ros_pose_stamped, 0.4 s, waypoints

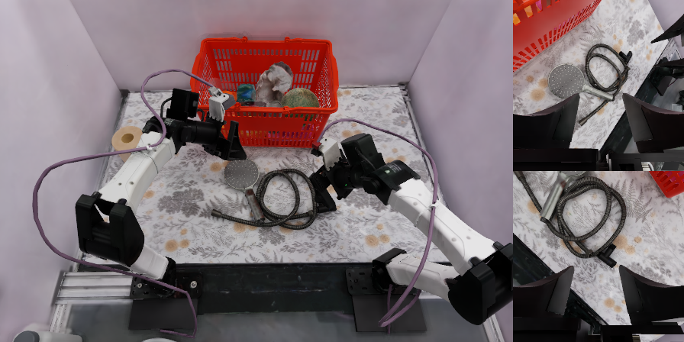R 223 -152 158, 41 48 -78, 71 -70 -6, 76. L 319 99 221, 30 -75 -60, -67 -61 43, 74. Camera -185 28 947, 51 1 -86, -1 -100 -3
right_pose: {position: {x: 0.2232, y: -0.1521, z: 0.1576}, orientation: {x: -0.873, y: -0.356, z: -0.297, w: 0.154}}
right_gripper: {position: 0.0761}
left_pose: {position: {x: 0.3193, y: 0.0994, z: 0.2209}, orientation: {x: 0.850, y: -0.275, z: 0.286, w: 0.347}}
left_gripper: {position: 0.0742}

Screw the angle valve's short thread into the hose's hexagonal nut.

right_pose: {position: {x: 0.2172, y: -0.1762, z: 0.1200}, orientation: {x: -0.798, y: -0.525, z: -0.238, w: 0.176}}
right_gripper: {position: 0.0680}
left_pose: {position: {x: 0.3091, y: 0.0263, z: 0.1899}, orientation: {x: 0.790, y: -0.379, z: 0.264, w: 0.403}}
left_gripper: {position: 0.0673}
